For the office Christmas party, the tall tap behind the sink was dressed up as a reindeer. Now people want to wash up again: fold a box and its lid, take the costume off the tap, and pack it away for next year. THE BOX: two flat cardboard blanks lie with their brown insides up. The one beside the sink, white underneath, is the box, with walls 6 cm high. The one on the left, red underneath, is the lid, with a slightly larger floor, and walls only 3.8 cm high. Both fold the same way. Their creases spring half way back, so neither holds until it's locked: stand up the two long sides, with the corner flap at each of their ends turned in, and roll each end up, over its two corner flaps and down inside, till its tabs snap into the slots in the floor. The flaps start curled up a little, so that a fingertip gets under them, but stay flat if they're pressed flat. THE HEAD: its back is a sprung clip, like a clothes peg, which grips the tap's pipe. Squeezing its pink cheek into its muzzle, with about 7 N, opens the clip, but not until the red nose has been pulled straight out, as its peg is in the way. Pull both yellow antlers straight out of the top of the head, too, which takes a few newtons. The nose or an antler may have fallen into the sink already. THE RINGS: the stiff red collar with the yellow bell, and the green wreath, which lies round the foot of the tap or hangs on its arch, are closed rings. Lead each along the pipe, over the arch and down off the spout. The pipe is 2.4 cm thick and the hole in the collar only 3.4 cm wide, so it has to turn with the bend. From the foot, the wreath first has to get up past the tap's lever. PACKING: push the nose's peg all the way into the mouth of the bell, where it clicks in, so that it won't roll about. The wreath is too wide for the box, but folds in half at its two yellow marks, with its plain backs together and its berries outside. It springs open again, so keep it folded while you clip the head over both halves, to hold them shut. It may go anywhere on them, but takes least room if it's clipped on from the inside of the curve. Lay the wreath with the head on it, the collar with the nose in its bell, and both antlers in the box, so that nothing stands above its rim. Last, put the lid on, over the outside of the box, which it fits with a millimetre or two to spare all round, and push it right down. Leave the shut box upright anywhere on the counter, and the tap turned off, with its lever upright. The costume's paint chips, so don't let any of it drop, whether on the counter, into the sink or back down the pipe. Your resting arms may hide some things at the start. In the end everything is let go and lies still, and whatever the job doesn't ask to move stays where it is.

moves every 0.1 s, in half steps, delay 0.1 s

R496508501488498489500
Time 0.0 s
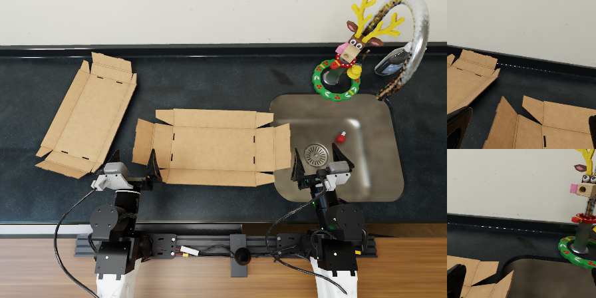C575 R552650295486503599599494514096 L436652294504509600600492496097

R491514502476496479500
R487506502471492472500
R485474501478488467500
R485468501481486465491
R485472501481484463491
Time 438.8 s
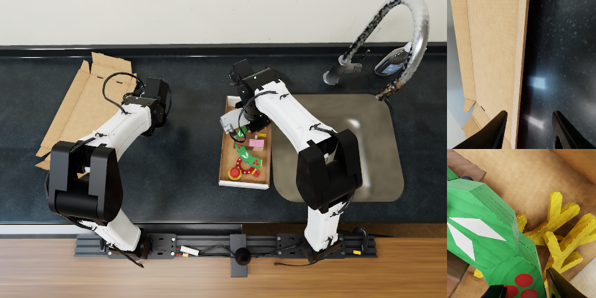C575 R516683323503600502453500588028 L416682325433572519569570480038

R509536486495504497490
R509534486495504497490
R509534486495504497490
R509536486495504497490
R510536484495504497490
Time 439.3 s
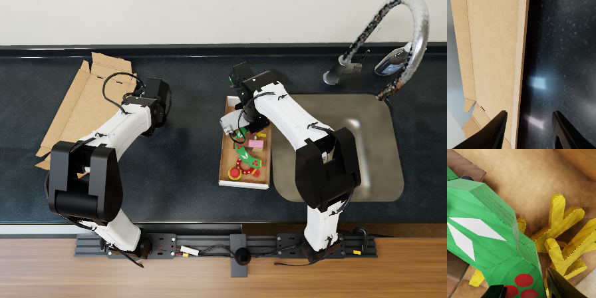C575 R516686323503600502453499588028 L416682325433572519569570480038

R510530484493504496490
R510526484495504497490
R509522486495504497490
R509520486495504497490
R509520486495504497490
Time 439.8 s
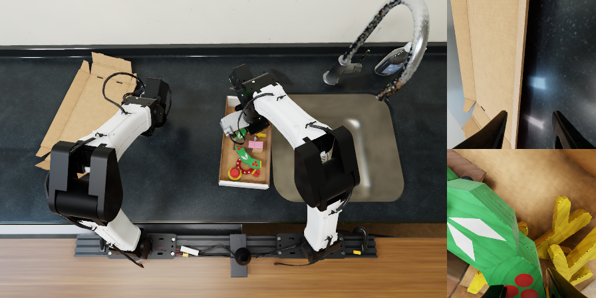C575 R516688323503600502453500588028 L416682325433572519569570480038

R509520486495504497490
R509520486495504497490
R509520486495504497490
R509520486495504497490
R506516489496504497490
R504510493
R503504496
R503504496
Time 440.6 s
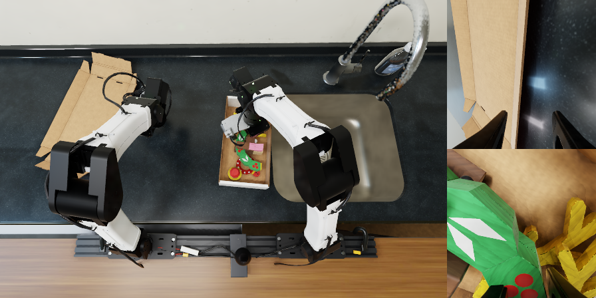C575 R517690322504600500453502588028 L416682325433572519569570480038

R503504496
R503504496
R503504496
R503504496
R503504496
R503504496
R503504496
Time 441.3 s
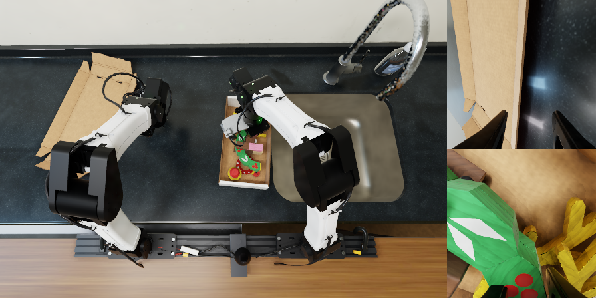C575 R517690322505600500454502589028 L416682325433572519569570480038

R503504496
R503504496
R503504496
R503504496
R503504496
R503504496
R503504496498500500514
R503504496498500500512
R500502498498500500508
hold
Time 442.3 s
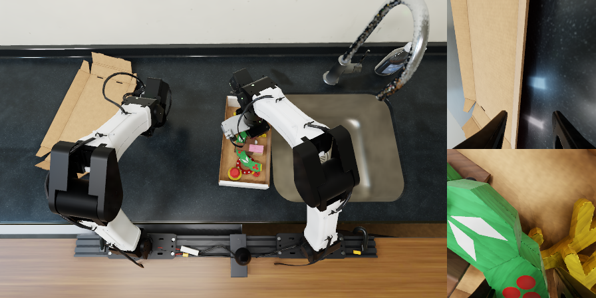C575 R517690321505600499454503589039 L416682325433572519569570480038

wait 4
R499478504
R499458504
R496422507
R493392515507500506500
R490370520511500506500
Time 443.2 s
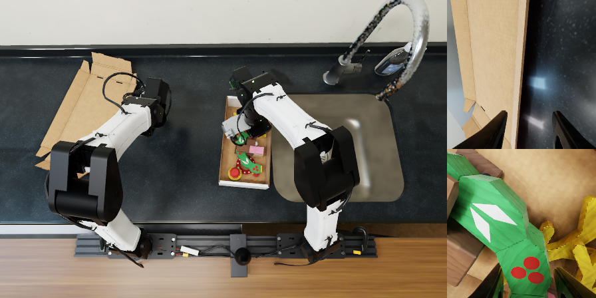C575 R518686319507600495454508588039 L416682325433572519569570480038

R489360522513500507500
R489382524518500510500
R489414524522500511500
R494450511514500509500
R496464507509500506500
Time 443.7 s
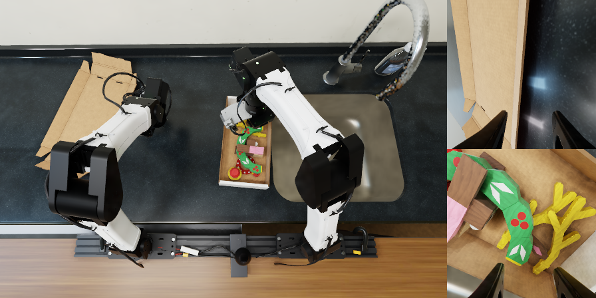C575 R518671321507600496454507589039 L416682325433572519569570480038

R497468505509500506500
R496468507509500506500
R497468505509500506500
R497468505509500506500
R497468505509500506500
R497468505507500506500
R497468505507500506500
R496468507509500506500
R496468507509500506500
R496468507509500506500
R496468507509500506500
R496468507509500506500
R496470507507500506500
R497480505505500503500
R498492500
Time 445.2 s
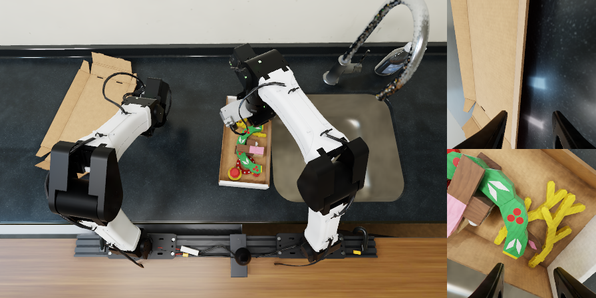C575 R517667322505600500454502589039 L416682325433572519569570480038

hold
hold
L487510505
L476518509
L469526504
L475528493489500502500
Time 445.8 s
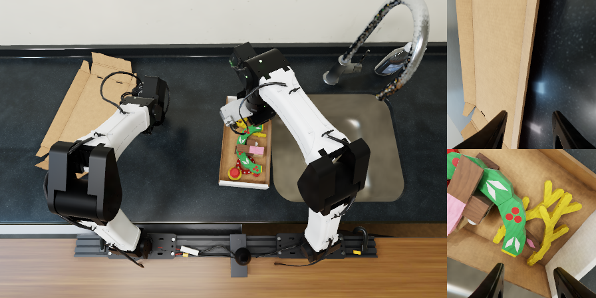C575 R517667322505600500454502589039 L414681329433571522569571485038

L480536488485502501500
L482538490487502502500
L480538490488502500500
L482538486486502499500
L482538486486502499500
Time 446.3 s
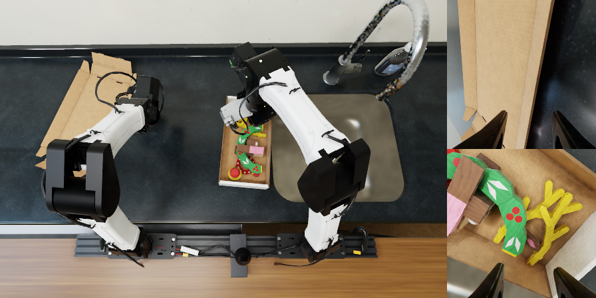C575 R517667322505600500454502589039 L410683329432570522569571484038

L484540489488502500500
L486540489488502500500
L491536486488502500500
L495530485488502498500
L497528483488500498500
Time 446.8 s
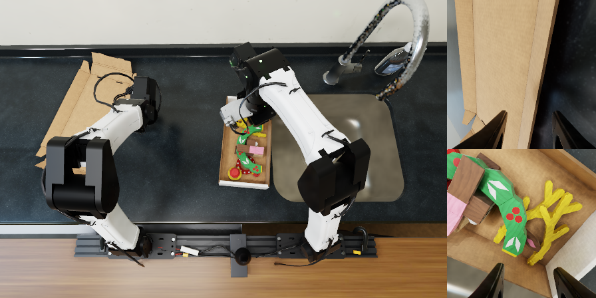C575 R517667322505600500454502589039 L408685330432570522568571484038

L497528485488500498500
L497526485490500498500
L497526485490500498500
L497526485490500498500
L497526485490500498500
L497526485490500498500
L497522485490500498500
L498516489492500498500
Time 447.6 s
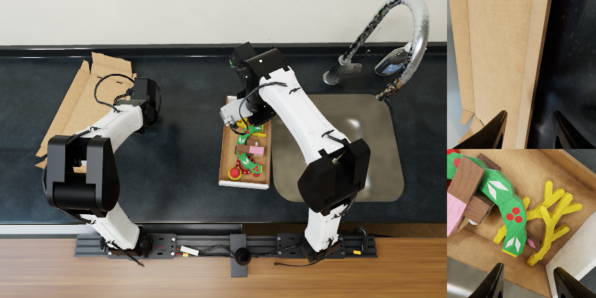C575 R517667322504600500454502589039 L408687329432571520568571482038

L499508494
L501504496
L501504496
hold
hold
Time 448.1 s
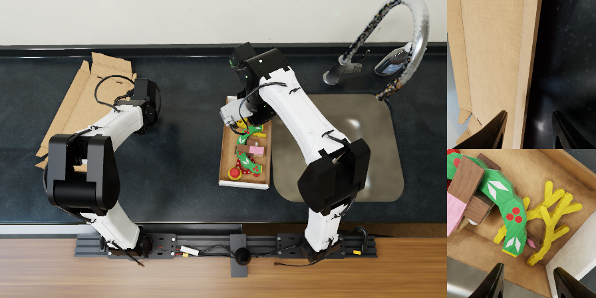C575 R517667322504600500454502589039 L408688328432571519569570481038

hold
hold
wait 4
L482498507
L465498511
L467498512
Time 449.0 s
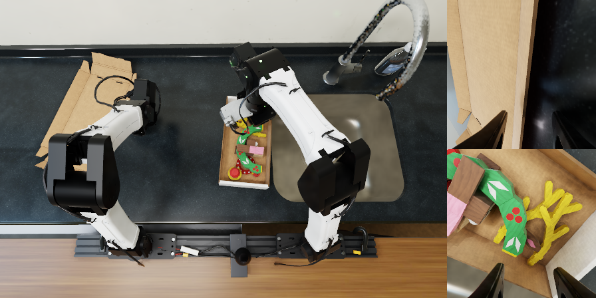C575 R517667322504600500454502589039 L406689328432572517569570480038

L471496514
L476496518
L474494519
L476494518
L490494516504504501485
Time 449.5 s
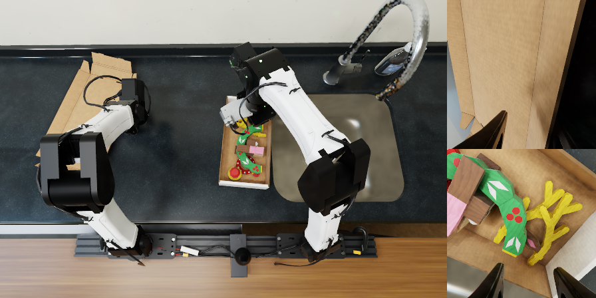C575 R517667322504600500454502589039 L400689328432572516569569479038

L503494517506504499485
L510496512506502499481
L513500509504502501488
L513500507504500501482
L513502505504500501487
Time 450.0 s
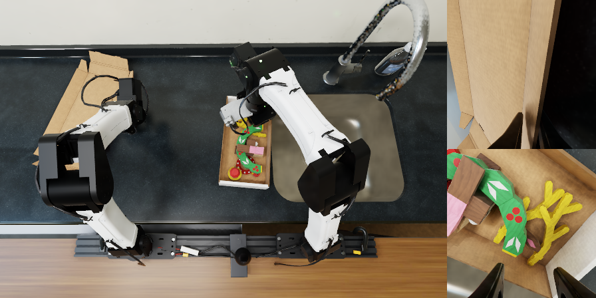C575 R517667322504600500454502589039 L399690329433572517569569479003

L515502505
L513500505
L511500504
L511500504
L511500504
L511500504
L509500504
L509500504
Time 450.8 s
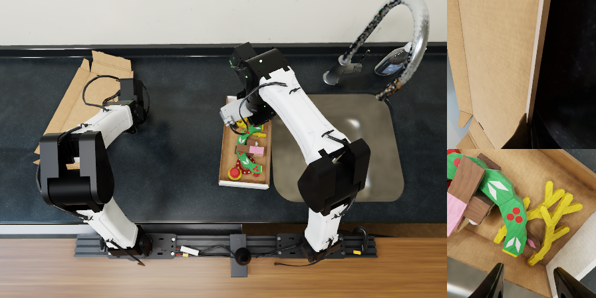C575 R517667322504600500454502589039 L400690329433572517569569479003

L507500504
L505500503
L505500503
L505500503
L507500504
L505500503
L505500503
L504500503
L504498503
L504500503
L504500503
L504498503
L504500503
L504500503
L504498503
L504498503
L521500480504502501498
L538500455504506501498
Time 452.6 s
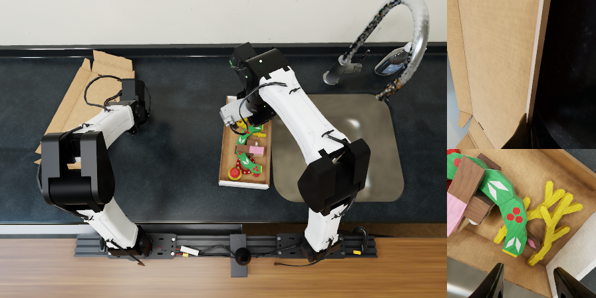C575 R517667322505600500454502589039 L401690329432571517568571479003

L543498448503506496498
L549496443501508494498
L553496439502510492498
L552496445502510492498
L554498446501510494498
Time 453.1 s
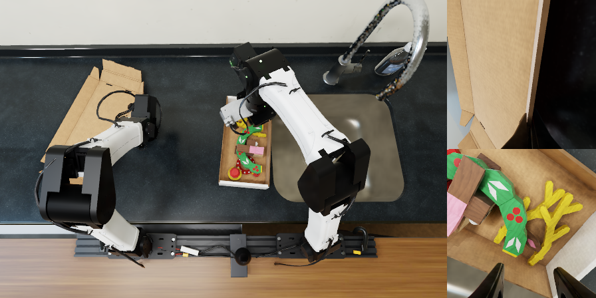C575 R517667322505600500454502589039 L408690318431570521566572476003

L557498442501510494498
L553498450504508493498
L556498448504510493498
L560498445504510493498
L555498450504508493498
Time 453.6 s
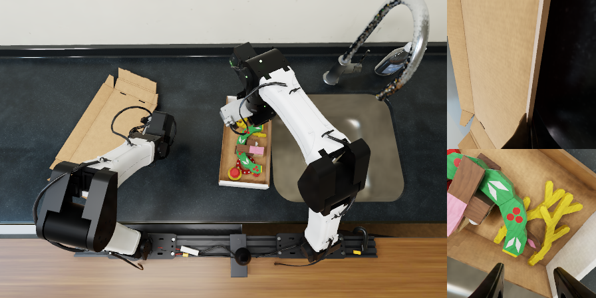C575 R517667322505600500454502589039 L419690307433570526563572471003

L557498452504508493498
L563498452504508493498
L558498455502508492498
L562498458504510493498
L568498459504510493498
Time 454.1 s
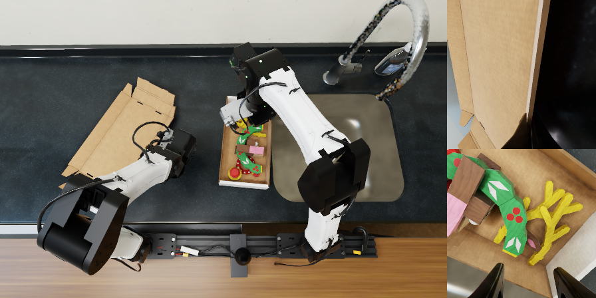C575 R517667322505600500454502589039 L431690298435570531561572466003

L563498464502510492498
L566498469504510493498
L575498473504510493498
L570498480504510493498
L548498496504502493498
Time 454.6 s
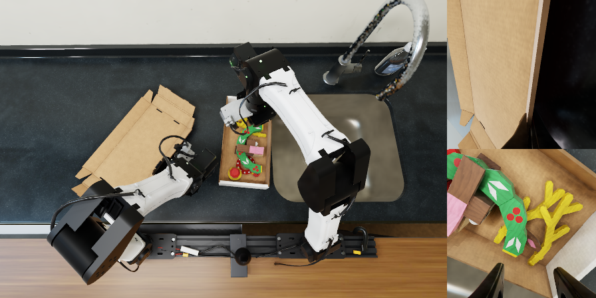C575 R517667322505600500454502589039 L443690290439570538557572460003

L526498501502498492498
R487490502504514503500 L517498506502498492514
R473478503509528506500 L515498505502498492509
R459480502513540509500 L515496505502500492517
R448482504516546510500 L515494507501500494509
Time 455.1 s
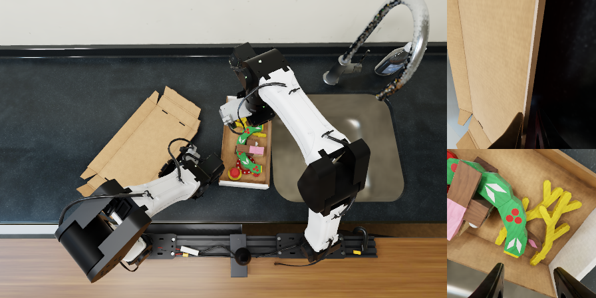C575 R515666321504600501463501593039 L446691288440571537558571459016

R450490504516546511500 L529470496501500494506
R457498501512544511500 L544448487
R465504499509540508500 L558438487506498491500
R462506498508542510500 L538430494502490482500
R458508497510546512500 L515424497495484476500
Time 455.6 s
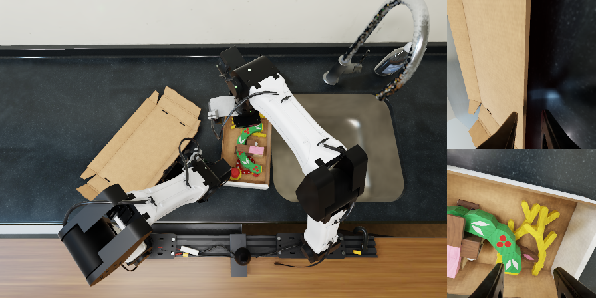C575 R508665321500600508486492599039 L450685284437570534554571454022

R454508495511550515500 L493446496484480470500
R455508493511552517500 L481472494476478468500
R455506491509552516500 L474496487466482468495
R457506491509552518500 L477504483464486464495
R456504493508554520500 L483502484468488459495
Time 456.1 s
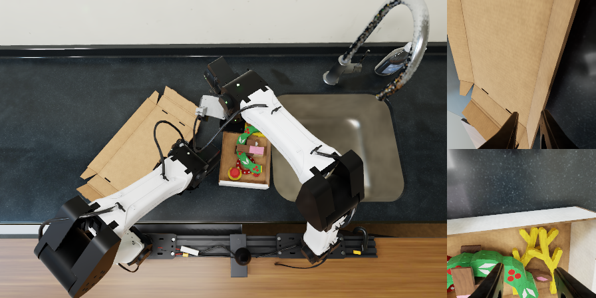C575 R499668320493598516516485598039 L445679281444581513570556455019

R457504491506554520500 L484502487470490455500
R457504489504554521500 L482490496481490451500
R458504487504552521500 L480480506490488449500
R460504488504550521500 L473458521506488452500
R462502488504548521500 L469444532515488458500
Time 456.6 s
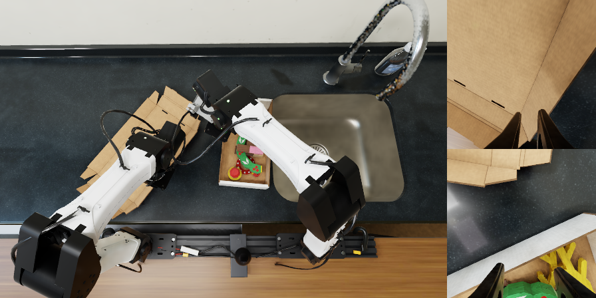C575 R490670317486596523547486587039 L437679280466594492588529462016

R471500492503538517500 L480442539521494468500
R475500491501536516500 L476434538525496477494
R475498493503534517500 L467428532528494483494
R471498492503534517500 L457420532531490488500
R469498490503532517500 L453414529532488492500
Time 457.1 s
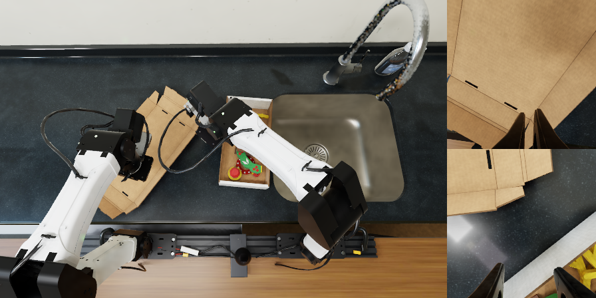C575 R485671315481594526567493574039 L429670285481598500595518475010

R471498490503532517500 L452412523533488497500
R473500490501534516500 L449410520533488499500
R482496496502526513500 L467430514527494499500
R482496496502526513500 L466430507526494503500
R478496496503526515500 L461426500526490503500
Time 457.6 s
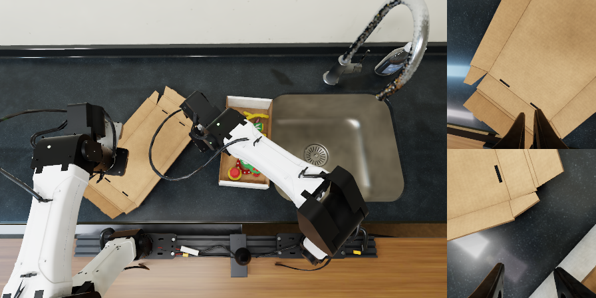C575 R480672312476593529579502561039 L419658287481597513597520489010

R473496490503528517500 L449410500531486506500
R481496492502522513500 L463426503527492506500
R483496494500524512500 L464428495525492505500
R481496494501526515500 L458424487526488503500
R475498491500528518500 L452414484530484504500
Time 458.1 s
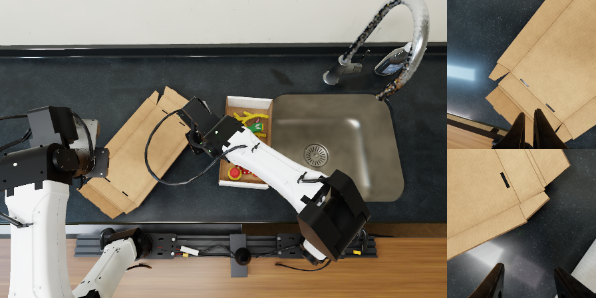C575 R476672310471590531587511548039 L409647285476594523597524505010

R473498484498534522500 L470444498529492490500
R469498481495540525500 L489482512524502474500
R470496479494542527500 L517522528514512462491
R470496479492542527500 L539544541509520457491
R480496488494534521500 L542544533505520464500
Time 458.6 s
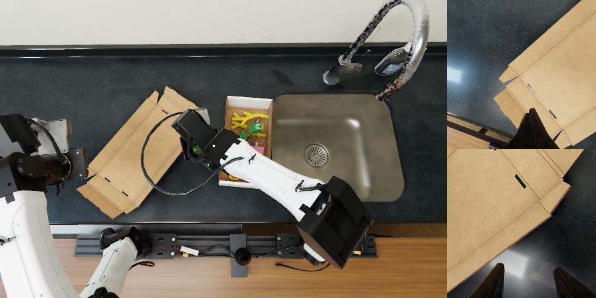C575 R470673305463586534592528529039 L405646287487594530599509512000

R480496488493534523500 L531522519505514476500
R477496483493536525500 L518498510508508489500
R472496476490540529500 L509492506507506495500
R471496474488542530500 L505492505507504497500
R475496474485542532500 L504492503507504497500
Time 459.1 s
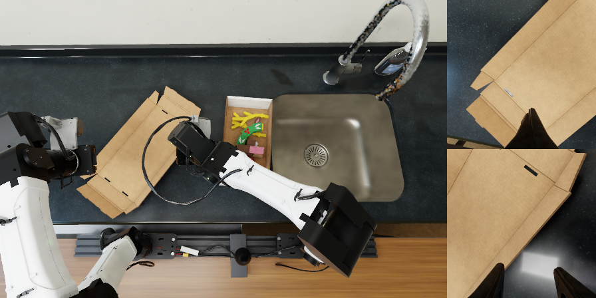C575 R465673300457583536590543510039 L409649288497595530600500508000

R477496475483542533500 L504492503507504497500
R477498475483542533496 L504492503506504499500
R477500473481542533500 L502492502506504499500
R477506471479540532500 L502492502506504499500
R481510474479538532500 L502492502506504499500
